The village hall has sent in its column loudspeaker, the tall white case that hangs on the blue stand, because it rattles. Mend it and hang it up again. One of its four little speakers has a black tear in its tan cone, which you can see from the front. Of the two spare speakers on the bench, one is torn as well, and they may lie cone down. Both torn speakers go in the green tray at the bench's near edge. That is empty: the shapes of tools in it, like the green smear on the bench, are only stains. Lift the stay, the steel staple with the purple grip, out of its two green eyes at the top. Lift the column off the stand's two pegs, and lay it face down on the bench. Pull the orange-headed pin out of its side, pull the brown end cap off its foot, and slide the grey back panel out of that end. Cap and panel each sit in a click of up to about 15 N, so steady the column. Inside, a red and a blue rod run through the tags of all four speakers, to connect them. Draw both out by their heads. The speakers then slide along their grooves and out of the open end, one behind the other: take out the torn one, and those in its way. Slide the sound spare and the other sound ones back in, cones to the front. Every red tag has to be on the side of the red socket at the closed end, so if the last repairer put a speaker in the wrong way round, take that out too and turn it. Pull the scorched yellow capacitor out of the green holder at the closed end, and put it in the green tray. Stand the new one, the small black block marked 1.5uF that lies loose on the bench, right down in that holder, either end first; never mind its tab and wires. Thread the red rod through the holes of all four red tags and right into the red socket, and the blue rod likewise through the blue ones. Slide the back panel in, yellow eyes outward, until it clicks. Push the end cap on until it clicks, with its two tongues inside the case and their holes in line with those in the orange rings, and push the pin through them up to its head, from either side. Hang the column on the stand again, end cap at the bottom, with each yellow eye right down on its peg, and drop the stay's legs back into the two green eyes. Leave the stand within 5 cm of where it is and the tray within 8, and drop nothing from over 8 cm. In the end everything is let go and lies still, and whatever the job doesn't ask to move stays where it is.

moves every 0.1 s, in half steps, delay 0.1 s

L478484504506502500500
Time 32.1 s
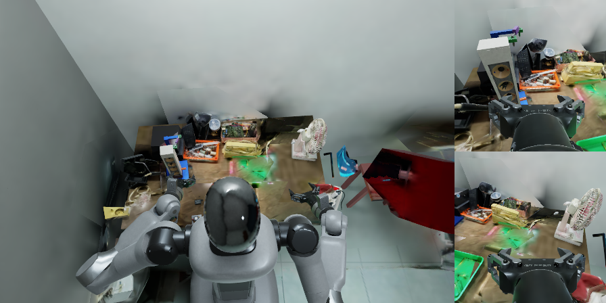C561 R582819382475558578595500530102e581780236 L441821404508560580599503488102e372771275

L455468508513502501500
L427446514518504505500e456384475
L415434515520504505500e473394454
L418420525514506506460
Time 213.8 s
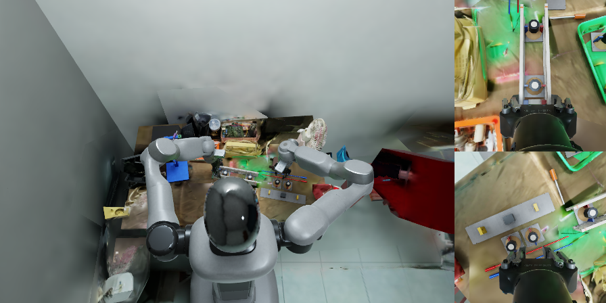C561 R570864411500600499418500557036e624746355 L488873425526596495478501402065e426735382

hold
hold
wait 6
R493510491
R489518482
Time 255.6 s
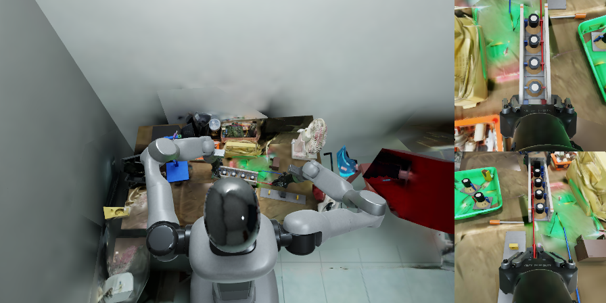C561 R555872405443582512522501598008e633762329 L487873425526597495479501402065e426735382

R443498512
R463498510
R471498508
R473498507
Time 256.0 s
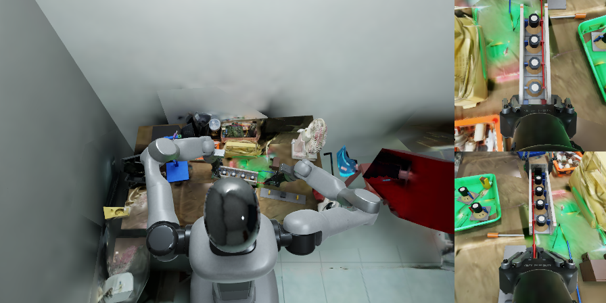C561 R547872407443581512522501598009e630765332 L487873425526597495479501402065e426735382

R469498507
R481498505
R485498504
R487498504
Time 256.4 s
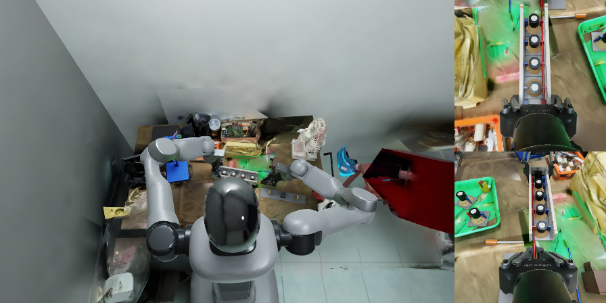C561 R542872407443581512522501598009e629766333 L487873425526597495479501402065e426735382

R485498504
R490498503
R490500503
R490500503
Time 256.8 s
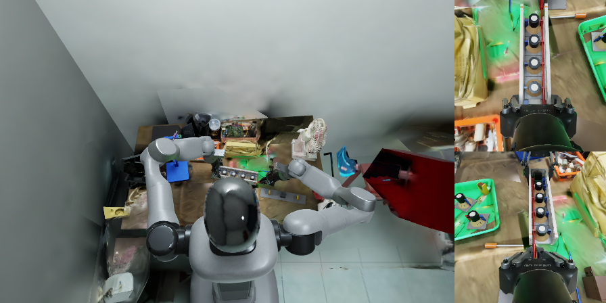C561 R540872408443581512522501598009e628767334 L487873425526597495479501402065e426735382

R487498504
R488498503
R492498502
R494498502
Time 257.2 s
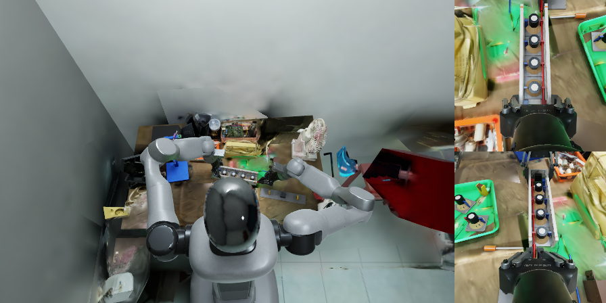C561 R539872408443582512522501598008e627768335 L487873425526597495479501402065e426735382

R494498502
R494498502
R494498502
R494498502
R494498502
R494498502
R494498502
R494498502
R494498502
R494498500
R494498500 L503500497
R494498500501500502514 L503500497
R494498500501500502514 L503500497
R496498499500500500511 L503500497
R505502496
